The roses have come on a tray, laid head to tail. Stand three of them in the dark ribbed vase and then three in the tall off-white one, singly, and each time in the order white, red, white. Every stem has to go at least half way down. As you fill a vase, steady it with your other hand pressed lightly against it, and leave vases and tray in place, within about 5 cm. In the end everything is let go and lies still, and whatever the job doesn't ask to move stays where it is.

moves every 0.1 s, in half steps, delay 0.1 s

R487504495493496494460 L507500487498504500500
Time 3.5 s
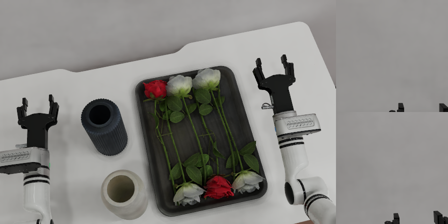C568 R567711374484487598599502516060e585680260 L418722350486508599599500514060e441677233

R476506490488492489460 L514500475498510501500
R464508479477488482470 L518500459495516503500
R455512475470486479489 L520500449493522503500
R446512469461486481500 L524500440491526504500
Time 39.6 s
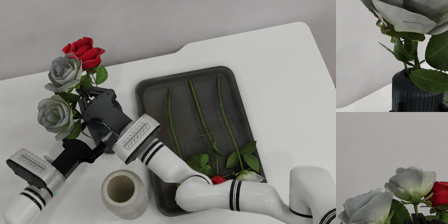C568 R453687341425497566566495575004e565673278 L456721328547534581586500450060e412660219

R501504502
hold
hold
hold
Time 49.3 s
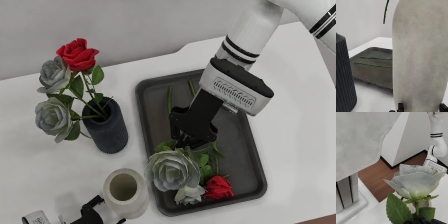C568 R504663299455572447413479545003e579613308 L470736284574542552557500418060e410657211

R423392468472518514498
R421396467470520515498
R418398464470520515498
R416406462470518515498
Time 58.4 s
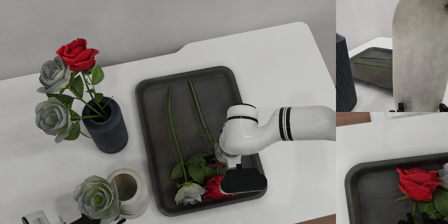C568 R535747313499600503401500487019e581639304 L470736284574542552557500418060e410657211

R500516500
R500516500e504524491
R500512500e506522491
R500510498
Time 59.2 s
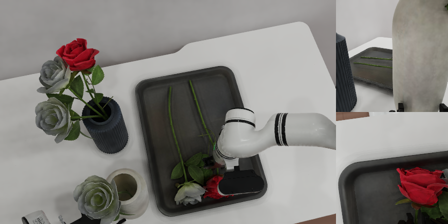C568 R535753314499600503401500487019e581644303 L470736284574542552557500418060e410657211

R502512500
R500506500
hold
hold
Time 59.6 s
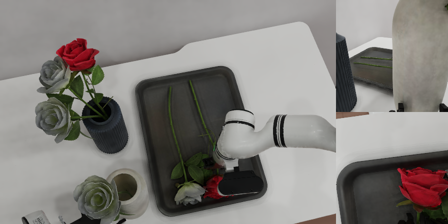C568 R535755314499600503401500488019e580646302 L470736284574542552557500418060e410657211

hold
R500500500500500500482
R500500500500500500482
R500500500500500500492
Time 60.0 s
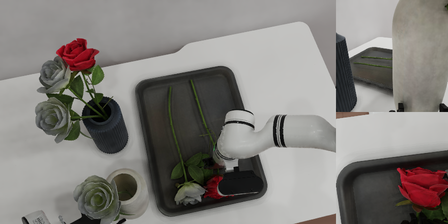C568 R535755314499600503401500488007e580646302 L470736284574542552557500418060e410657211

hold
hold
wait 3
R500480500500500502497
R498462500497500503497
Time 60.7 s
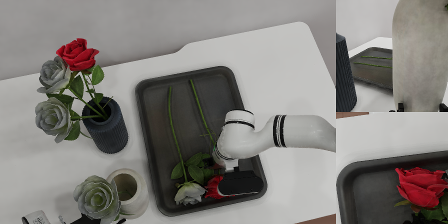C568 R535754314499600503401499487004e581645302 L470736284574542552557500418060e410657211

R495432497491504510497
R489410495488506516497
R485392494482512523497
R480386487475516529497
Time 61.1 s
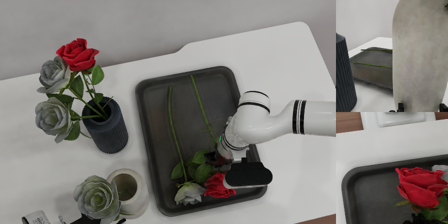C568 R533739312490599495401490491004e588638303 L470736284574542552557500418060e410657211

R476386488472520530497
R474390488470522530497
R470394489467524527497
R471396491465524525497
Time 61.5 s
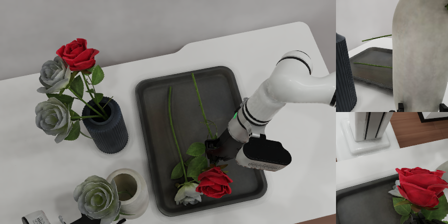C568 R527716308467592477406468509004e599630302 L470736284574542552557500418060e410657211

R465396490466524523497
R466396488466526521497
R462396487464526520497
R462396489463526518497
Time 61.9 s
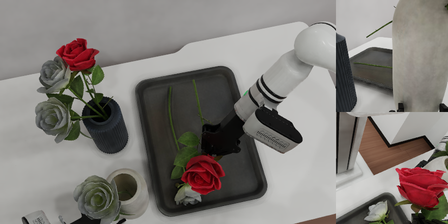C568 R519695305448577463415459534003e602628301 L470736284574542552557500418060e410657211

R457396490464526514498
R455394491464526514498
R451394491464526512498
R451396491465526510498
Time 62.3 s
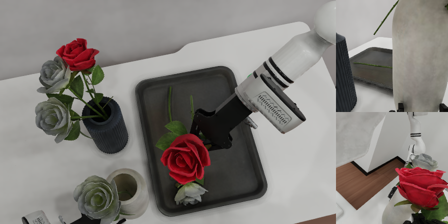C568 R510673303432559456429464561003e602626301 L470736284574542552557500418060e410657211

R447394490467524511498
R445396489467524509498
R441396488468526507498
R439396488468526507498
